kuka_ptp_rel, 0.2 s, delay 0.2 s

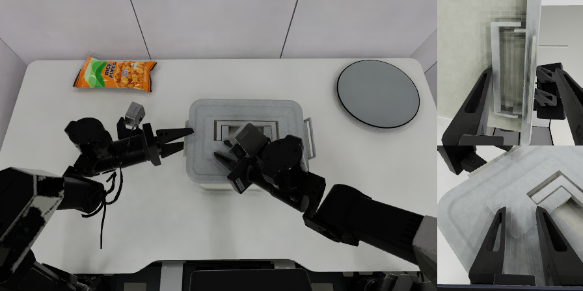R joints 52 100 -59 -14 -2 1, 281 15 159, 57 68 -45, 77 -64 0, 30. L joints -18 105 -29 -69 -54 -82, 316 96 142, 32 -94 -10, 3 -9 100, 62. Camera 77 27 673, 38 0 -92, 0 -100 0

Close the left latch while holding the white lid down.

R: PTP_REL {A1 -0.04, A2 0.02, A3 0.23, A4 -0.34, A5 0.18, A6 -0.09}
R: GRIP(30.4)
L: PTP_REL {A1 0.58, A2 -0.69, A3 -0.61, A4 1.66, A5 -0.77, A6 0.07}
L: GRIP(59.6)
